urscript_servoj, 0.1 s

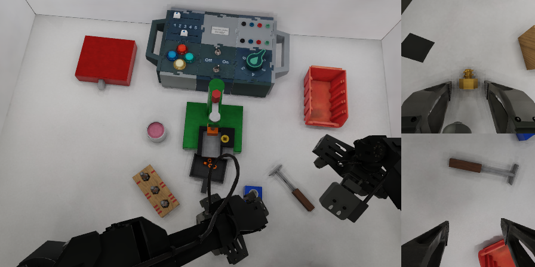R joints 4 -4 41 -1 53 -142, 280 -277 152, 0 0 -100, 54 84 0, 60. L joints -66 37 12 -3 67 -6, 123 -11 16, -23 38 -90, 86 52 0, 48. Camera 154 16 774, 29 1 -96, 9 -100 1
servoj([0.0715, -0.0778, 0.7093, -0.0187, 0.9278, -2.4716]) # right
rq_move(35) # right
servoj([-1.1592, 0.6532, 0.2048, -0.0509, 1.1670, -0.1008]) # left
rq_move(79) # left

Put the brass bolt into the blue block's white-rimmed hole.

rq_move(31) # right
servoj([-1.1591, 0.6528, 0.2167, -0.0523, 1.1651, -0.1005]) # left
rq_move(84) # left
